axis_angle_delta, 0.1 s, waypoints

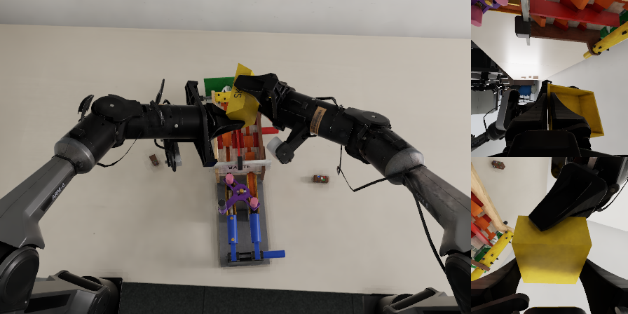R 357 10 267, 47 85 -25, -8 32 94, 72. L 306 34 247, 25 -86 -44, 96 29 -1, 4. Camera -3 12 840, 38 3 -93, 5 -100 -1

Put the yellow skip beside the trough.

right position: 0.1 0.0 0.1; rotation: -0.05 0.63 -0.77 0.9; gripper: 8.5
left position: -0.2 0.0 -0.1; rotation: 0.27 0.45 -0.85 0.5; gripper: 0.0
